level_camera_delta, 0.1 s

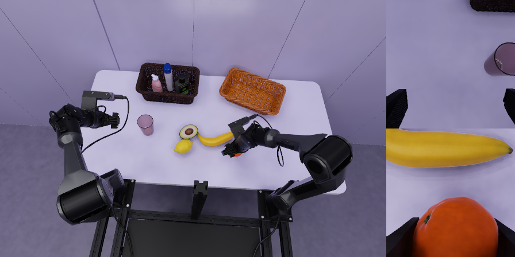R 202 887 379, -8 98 19, 90 -1 44, 64. L -314 739 430, 4 87 48, 100 0 -9, 99. Camera 953, 2 88 47, 100 -2 0

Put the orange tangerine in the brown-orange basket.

R498497501500499501459 L500500500500500500501
